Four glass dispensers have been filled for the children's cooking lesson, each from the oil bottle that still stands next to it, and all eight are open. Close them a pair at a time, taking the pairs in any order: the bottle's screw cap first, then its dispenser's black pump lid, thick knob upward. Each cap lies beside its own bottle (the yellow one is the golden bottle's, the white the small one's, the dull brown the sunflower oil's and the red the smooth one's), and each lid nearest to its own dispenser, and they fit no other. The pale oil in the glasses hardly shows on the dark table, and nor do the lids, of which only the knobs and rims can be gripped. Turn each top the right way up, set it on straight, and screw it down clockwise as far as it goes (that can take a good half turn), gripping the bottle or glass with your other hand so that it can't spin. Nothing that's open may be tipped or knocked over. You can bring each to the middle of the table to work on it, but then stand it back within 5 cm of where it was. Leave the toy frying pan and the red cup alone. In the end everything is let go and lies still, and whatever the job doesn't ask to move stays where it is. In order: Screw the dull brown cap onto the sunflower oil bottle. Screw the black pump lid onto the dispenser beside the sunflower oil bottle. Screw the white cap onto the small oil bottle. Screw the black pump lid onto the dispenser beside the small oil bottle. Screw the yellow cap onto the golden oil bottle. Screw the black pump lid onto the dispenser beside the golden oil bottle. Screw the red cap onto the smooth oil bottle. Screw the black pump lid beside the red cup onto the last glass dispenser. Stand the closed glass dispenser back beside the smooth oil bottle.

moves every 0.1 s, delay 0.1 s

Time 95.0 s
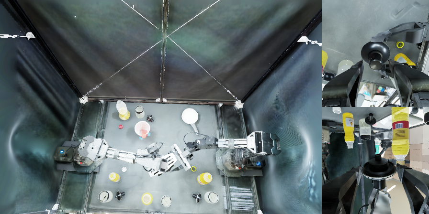C564 R513766285423542452553500415055 L513760284519597512584478550041

L501503500
L501503500
L501503500
L501503501
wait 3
L500500500500500500460
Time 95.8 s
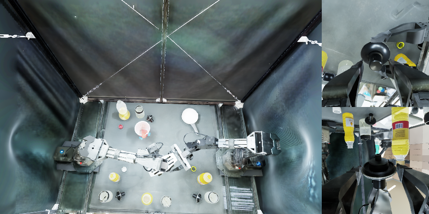C564 R513766285423542452553500415055 L513760284518598512584478550041

L500500500500500500460
L500500500500500500473
L500500500500500500479
L500500500500500500479
L500500500500500500479
R500499499500500501514
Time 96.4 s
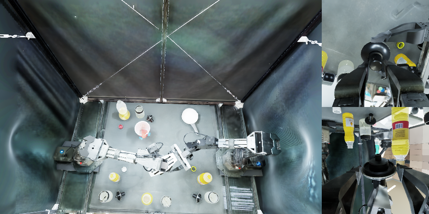C564 R513766285423542452553500415055 L513761284518598512584478550022

R500500500500500500514
R500500500500500500510
hold
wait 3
R512494506
R523487513502499501500
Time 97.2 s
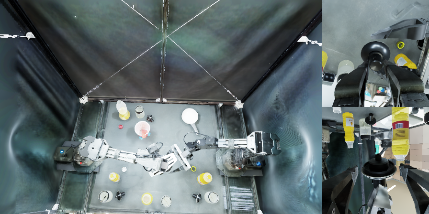C564 R513766285423542452553500415067 L513761284518598512584478550022

R525484515
R517483510509498504500 L491490501
R511484502515496507500 L482481502
R506484497517495508500 L470475504
R502485493517495508500 L463474505
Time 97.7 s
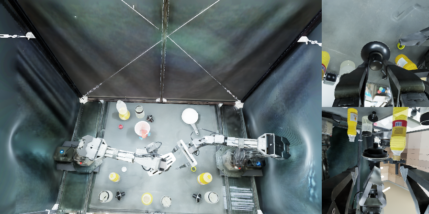C564 R521759289422544456555515418067 L509757285518598512584478550022

R500488493514495507500 L467480503
R498486493515495508500 L467482503
R498484494516495509500 L464483504
R497485494514496508500 L468485503
R497484493516495508500 L472488501
